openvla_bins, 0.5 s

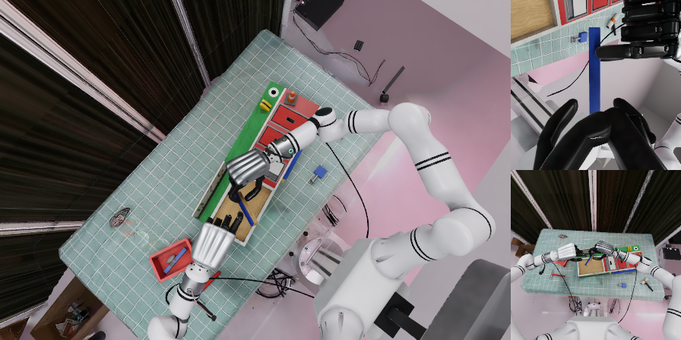R -36 83 820, -5 96 26, -84 10 -53, 16, tips -21 93 118, -42 106 147, -31 77 82, -45 76 74, -65 69 67. L -45 130 768, 71 -28 65, 30 -71 -64, 38, tips 21 92 122, 46 122 145, 39 79 96, 49 70 65, 58 73 48. Camera 1123, -1 -15 -99

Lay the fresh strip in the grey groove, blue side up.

128 128 128 128 128 128 0 128 128 128 128 128 128 128 128 128 128 128 128 128 128 128 139 124 137 127 127 127 91 128 128 128 128 128 128 128 128 128 128 128 128 128 128 128
